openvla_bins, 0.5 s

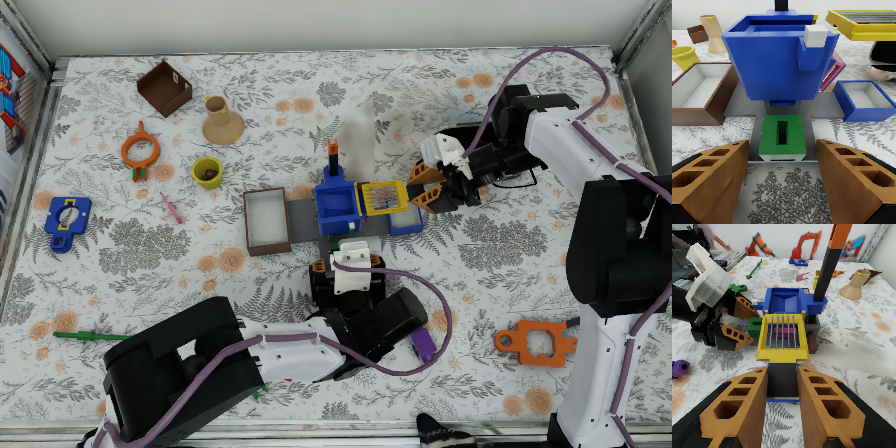R 128 -50 840, -85 33 40, -15 -90 41, 25. L 13 65 871, -12 -60 79, 99 -12 6, 63. Camera 845, -1 -42 -91

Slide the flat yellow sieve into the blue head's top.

128 128 128 128 128 128 39 128 128 129 128 129 128 71
